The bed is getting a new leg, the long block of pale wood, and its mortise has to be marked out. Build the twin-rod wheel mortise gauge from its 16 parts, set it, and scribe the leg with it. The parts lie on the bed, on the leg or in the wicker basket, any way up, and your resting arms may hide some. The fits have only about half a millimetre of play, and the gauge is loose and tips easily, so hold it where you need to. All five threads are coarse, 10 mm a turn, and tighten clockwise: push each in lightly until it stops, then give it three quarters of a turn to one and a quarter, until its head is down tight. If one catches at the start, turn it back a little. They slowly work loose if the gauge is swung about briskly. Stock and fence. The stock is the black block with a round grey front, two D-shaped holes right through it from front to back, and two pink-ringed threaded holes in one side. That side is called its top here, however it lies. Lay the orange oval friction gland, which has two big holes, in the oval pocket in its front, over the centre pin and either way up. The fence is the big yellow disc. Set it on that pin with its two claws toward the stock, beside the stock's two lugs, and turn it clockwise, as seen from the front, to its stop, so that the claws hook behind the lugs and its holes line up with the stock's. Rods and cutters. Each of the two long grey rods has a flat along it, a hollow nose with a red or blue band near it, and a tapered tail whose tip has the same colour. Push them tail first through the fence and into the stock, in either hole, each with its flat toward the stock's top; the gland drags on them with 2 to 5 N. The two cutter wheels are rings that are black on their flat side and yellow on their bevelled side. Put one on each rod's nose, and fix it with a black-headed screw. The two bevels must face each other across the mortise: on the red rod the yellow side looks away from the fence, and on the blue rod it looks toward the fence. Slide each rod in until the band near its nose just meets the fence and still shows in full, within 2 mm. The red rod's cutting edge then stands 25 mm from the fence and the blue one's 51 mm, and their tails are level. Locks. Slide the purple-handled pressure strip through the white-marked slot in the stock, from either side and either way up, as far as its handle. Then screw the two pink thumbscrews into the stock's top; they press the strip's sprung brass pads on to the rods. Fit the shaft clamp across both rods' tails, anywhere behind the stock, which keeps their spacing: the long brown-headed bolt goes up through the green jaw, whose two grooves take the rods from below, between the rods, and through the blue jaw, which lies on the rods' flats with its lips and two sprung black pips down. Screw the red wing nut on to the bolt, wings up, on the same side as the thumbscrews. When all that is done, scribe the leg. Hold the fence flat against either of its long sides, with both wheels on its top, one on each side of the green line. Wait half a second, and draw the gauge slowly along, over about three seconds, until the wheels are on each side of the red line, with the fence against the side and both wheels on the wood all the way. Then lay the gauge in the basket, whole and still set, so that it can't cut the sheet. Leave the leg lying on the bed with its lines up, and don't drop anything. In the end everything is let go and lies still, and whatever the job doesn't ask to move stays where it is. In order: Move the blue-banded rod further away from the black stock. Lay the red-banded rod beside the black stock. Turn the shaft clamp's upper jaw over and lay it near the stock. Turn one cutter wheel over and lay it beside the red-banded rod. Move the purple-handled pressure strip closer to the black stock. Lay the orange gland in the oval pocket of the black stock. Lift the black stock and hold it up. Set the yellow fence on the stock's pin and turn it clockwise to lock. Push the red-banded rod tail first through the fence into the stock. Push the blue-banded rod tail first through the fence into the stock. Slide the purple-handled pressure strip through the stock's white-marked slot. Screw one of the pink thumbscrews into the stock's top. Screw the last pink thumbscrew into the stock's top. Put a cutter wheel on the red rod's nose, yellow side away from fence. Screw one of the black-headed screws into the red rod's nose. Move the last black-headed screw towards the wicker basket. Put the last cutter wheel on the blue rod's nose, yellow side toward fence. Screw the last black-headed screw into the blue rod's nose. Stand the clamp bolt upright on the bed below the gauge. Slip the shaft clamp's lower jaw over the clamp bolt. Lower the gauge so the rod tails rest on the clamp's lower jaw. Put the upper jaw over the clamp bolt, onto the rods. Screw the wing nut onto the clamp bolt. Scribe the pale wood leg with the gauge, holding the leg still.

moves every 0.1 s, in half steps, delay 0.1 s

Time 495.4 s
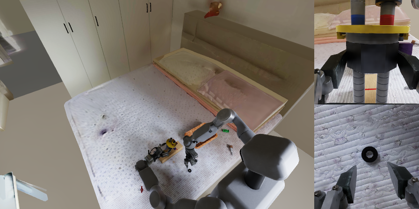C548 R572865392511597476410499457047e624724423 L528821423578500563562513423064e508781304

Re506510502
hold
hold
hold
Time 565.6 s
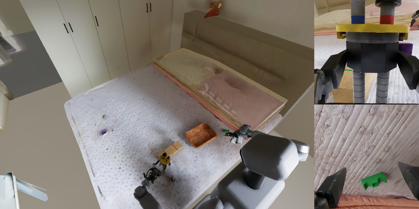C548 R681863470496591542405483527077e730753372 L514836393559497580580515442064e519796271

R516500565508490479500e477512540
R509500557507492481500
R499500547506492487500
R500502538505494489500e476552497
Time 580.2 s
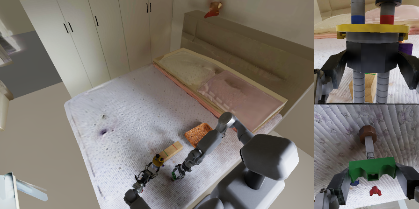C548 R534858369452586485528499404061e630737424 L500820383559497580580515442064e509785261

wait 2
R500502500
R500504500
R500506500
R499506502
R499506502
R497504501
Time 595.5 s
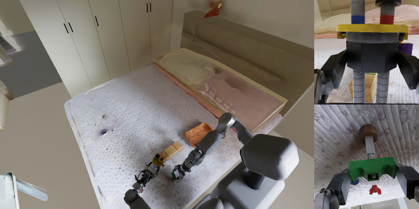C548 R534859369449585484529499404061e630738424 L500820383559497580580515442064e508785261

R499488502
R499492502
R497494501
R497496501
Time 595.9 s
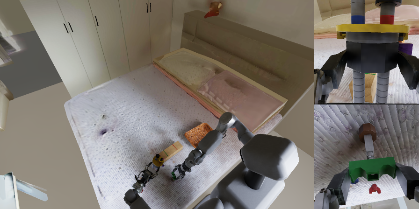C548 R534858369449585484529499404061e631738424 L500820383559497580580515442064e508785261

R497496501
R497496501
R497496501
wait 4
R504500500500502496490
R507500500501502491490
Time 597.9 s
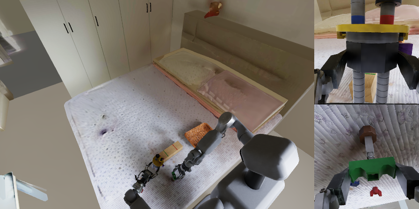C548 R535858369453587485528498404061e629737424 L500820383559497580580515442064e508785261

hold
hold
hold
hold
R499500502
hold
hold
hold
hold
hold
R498500503
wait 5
R500502500
R500502500
R500504500
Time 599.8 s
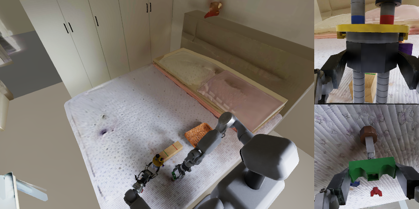C548 R534858370453587485528498404061e630737424 L500820383559497580580515442064e508785261

R500506500
R501508498
R499508497
R500506496
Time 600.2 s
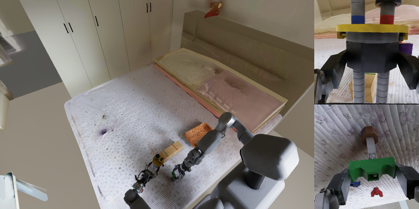C548 R534859370452587485528499404061e629737424 L500820383559497580580515442064e508785261

R501506498
R501512498
R501516498
R500500500
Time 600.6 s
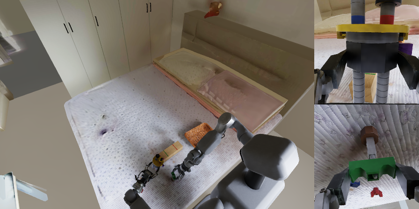C548 R533859370452586485528499404061e629738423 L500820383559497580580515442064e508785261

R500500500500500500490
R500500500
hold
hold
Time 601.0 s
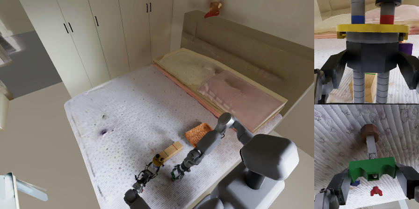C548 R533859370451586485528499404061e629738423 L500820383559497580580515442064e508785261

hold
R503498499
R503494499
R501492498
R499490502
R499492502
R499494502
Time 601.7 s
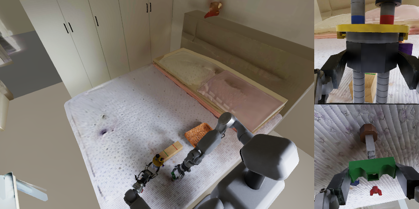C548 R533858369452586484528498404061e629737424 L500820383559497580580515442064e508785261

hold
hold
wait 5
R503500499500502500490
R506502499501504498490
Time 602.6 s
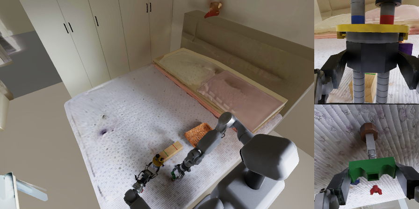C548 R533857370451586485528499404061e629737424 L500820383559497580580515442064e508785261

R508502495499506497490
R509502494499506497490
R506504494
R502506497
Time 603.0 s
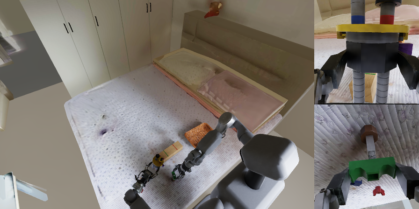C548 R534857370452587487524499403061e630737424 L500820383559497580580515442064e508785261

R501506498
R501506498
R501504498
hold
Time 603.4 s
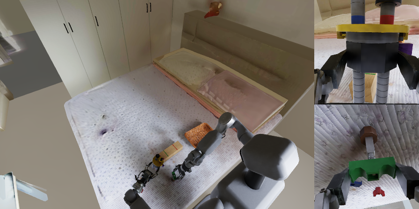C548 R535858370452587487524499403061e630738424 L500820383559497580580515442064e508785261

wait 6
R501502498
hold
hold
R500502500
hold
hold
R500502500
R500504500
hold
hold
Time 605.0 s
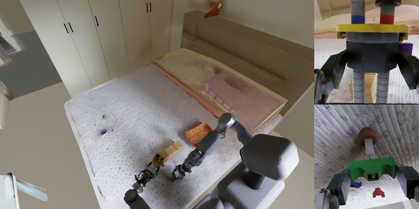C548 R535859369452587487524499403061e629738423 L500820383559497580580515442064e508785261

R500502500
hold
R500504500
R500504500
R500500500
hold
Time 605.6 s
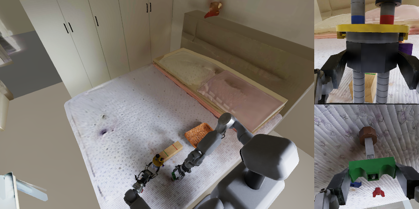C548 R534859369452587487524499403061e629739423 L500820383559497580580515442064e508785261

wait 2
R500498500
R500496500
R498496499
R497494501
R497494501
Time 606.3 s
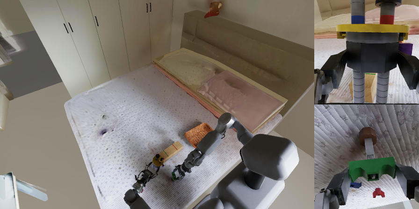C548 R534859369453587487524498403061e629739423 L500820383559497580580515442064e508785261

R496494500
R497496498
R497496498
R497496498
R497496498
R498496499
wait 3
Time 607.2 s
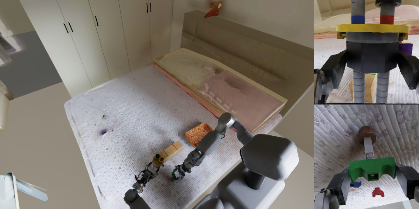C548 R534858369452587487524498403061e629738423 L500820383559497580580515442064e508785261

hold
R499500502
R501500503
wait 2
R500502500
hold
R500504500
R500504500
R502504501
R501506498
R501506498
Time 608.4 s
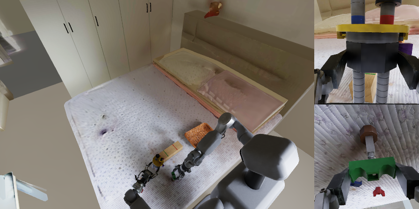C548 R534858370452587487524499403061e629738423 L500820383559497580580515442064e508785261

R501506498
R501504498
hold
R500502500
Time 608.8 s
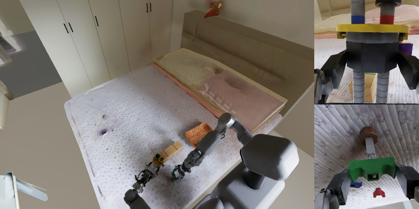C548 R534859370452587487524499403061e629739423 L500820383559497580580515442064e508785261

R500504500
R500504500
hold
R500504500e507510500
R500504500e507510500
R500500500
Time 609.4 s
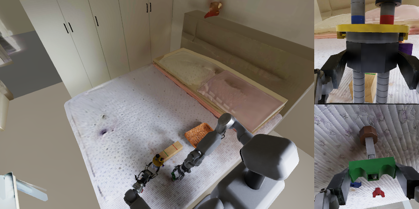C548 R533859369452587487524499403061e629740423 L500820383559497580580515442064e508785261

R500500500
hold
hold
hold
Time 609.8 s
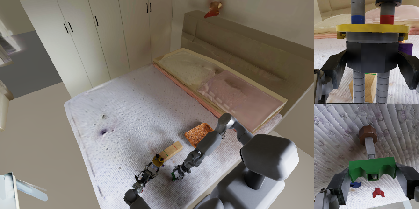C548 R533859369452587487524498403061e629740423 L500820383559497580580515442064e508785261

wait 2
R502498501
R503498499499504502490
R503496499499510502490
R504494498500514500490
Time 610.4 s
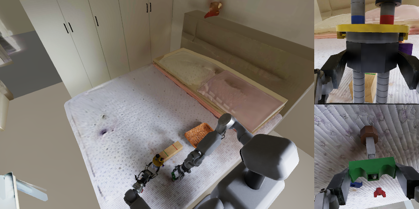C548 R534859369452587488522499402061e630740423 L500820383559497580580515442064e508785261

R500494496500508500490
R500496493
hold
hold
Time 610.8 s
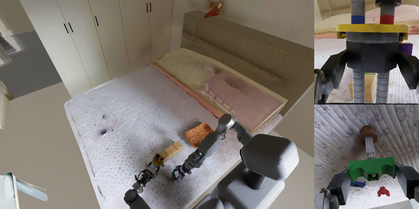C548 R534859369451587491517499401061e630742423 L500820383559497580580515442064e508785261

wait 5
R502498501
R502498501
hold
hold
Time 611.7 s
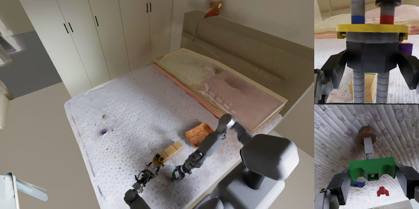C548 R534858369451587490517499401061e631742423 L500820383559497580580515442064e508785261

hold
hold
hold
hold
R501500503
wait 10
R499502502
hold
R500502500
R499502497
R499504497
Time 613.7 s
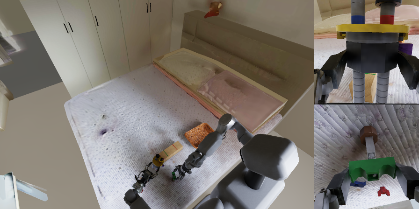C548 R534859370451587491517499401061e631742423 L500820383559497580580515442064e508785261

R501504498
R501504498
R501504498
R501504498
R499504497
hold
R500502500
R500502500
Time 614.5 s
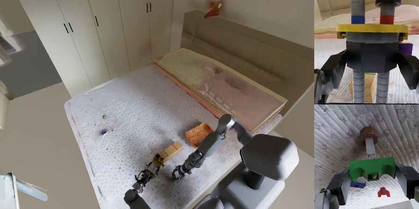C548 R534859369451587491517499401061e631742423 L500820383559497580580515442064e508785261

R500504500
hold
R500504500
hold
R500504500
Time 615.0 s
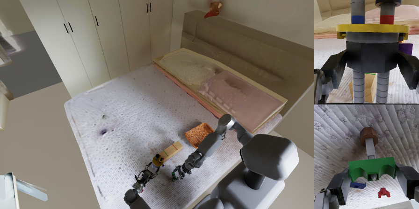C548 R534860369451587491517499401061e630742423 L500820383559497580580515442064e508785261

R500506500
R501506498
R501506498
R500506500
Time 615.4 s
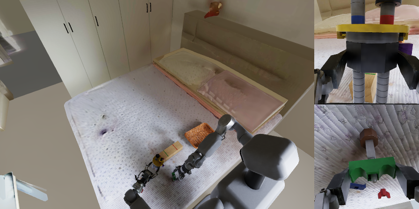C548 R534861369451587490517499401061e630743423 L500820383559497580580515442064e508785261

R499506502
R500506500
R500508500
R500512500
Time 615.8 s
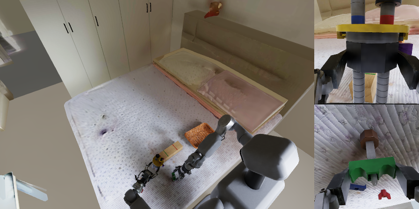C548 R534862369451587491517499401061e630744423 L500820383559497580580515442064e508785261

R500514500
R501510498
R501512498
R500514500
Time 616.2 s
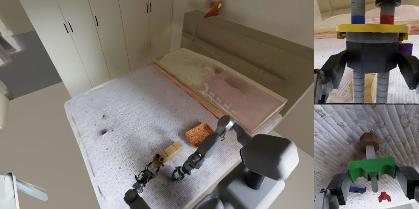C548 R534864369451587490517499401061e630745422 L500820383559497580580515442064e508785261

R500512500
R500510500e507514497
R500512500e507516497
R502510501
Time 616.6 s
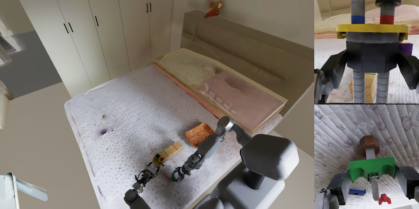C548 R534866369451587490517499402061e630747421 L500820383559497580580515442064e508785261

R501510503
R499512502
R499510502
R500512500
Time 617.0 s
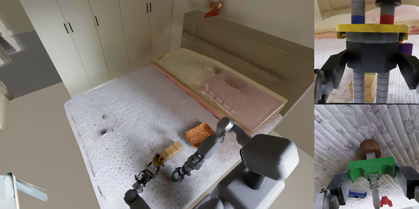C548 R534869369451587491517499401061e630749421 L500820383559497580580515442064e508785261

R500514500
R501512498
R500510500
R500512500
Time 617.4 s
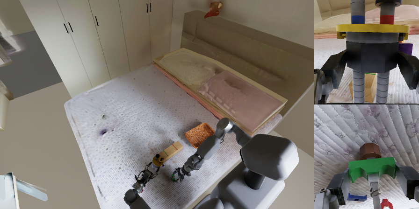C548 R534871369451587491517499401061e630750420 L500820383559497580580515442064e508785261

R500510500e507516497
R501506498e508512498
hold
hold
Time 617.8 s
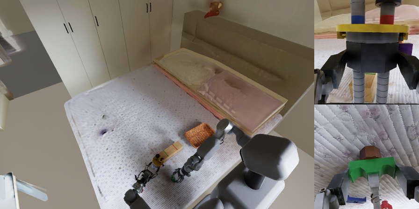C548 R534872369451587490517499401061e630752420 L500820383559497580580515442064e508785261

hold
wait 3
R499500502500500500514
R499500502500500500512
R500500500500500500509
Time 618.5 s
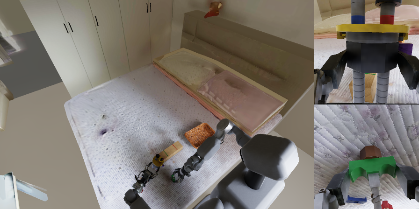C548 R534872369451587490517499401066e630752420 L500820383559497580580515442064e508785261

hold
hold
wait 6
R511482502 L519488500486504500490
R521464504 L539476501469508500490
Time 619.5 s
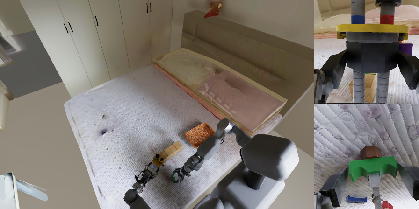C548 R535872369451587490517499401072e631751420 L500821383559499580580513441064e508784260

R526450512 L556462502467514500490
R526444514 L563462502468516499490
R533444523494500506512 L554466504472512499490
R536444530488500511512 L544468504476510501490
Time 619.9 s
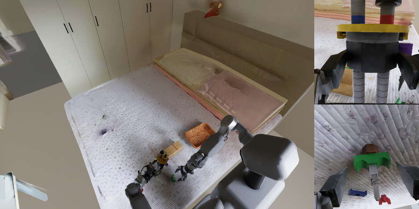C548 R541863371451586489517497402073e638745424 L509815383565518574576496435064e503776254

R539452536489502510509 L539474501478510501490
R539452536487502509500 L537474502480510502490
R537448535485500512500 L534478503478510501490
R537448542484502514500e600470499 L536474504478510501490
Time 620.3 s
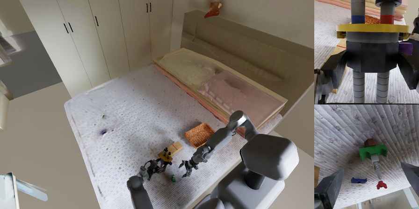C548 R548853376445581480518489402083e654738427 L516810384569530565571483432064e499771254

R523468527490502508500e563484497 L523484501488506500490
R520464529490502508500 L523482501488506500490
R524446525484498514500 L530484498479508499490e482478517
R533444545481500514500 L537472502478510501490e477474526
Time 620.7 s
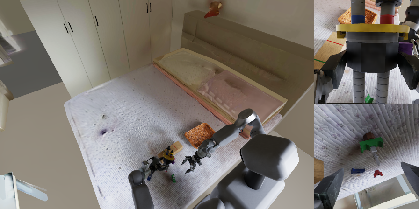C548 R553846380440575473520481404083e667734427 L520808384571537559569475432064e497769256

R533446542479500515500 L537472502477510499490
R531444545480502516500 L538472500475510498490
R527452540483502513500 L537476502479510499490
R524450537480500513500 L538474503478510501490
